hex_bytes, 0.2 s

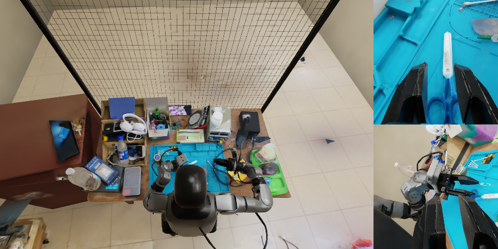R 174 966 346, -97 1 26, 15 82 55, 17. L 19 1077 371, 66 63 40, 48 5 -87, 26. Camera 1118, 2 86 50, 100 -2 0

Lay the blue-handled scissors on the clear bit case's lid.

800800800800800800C4C7CF80D80B7EA8097B2B0A
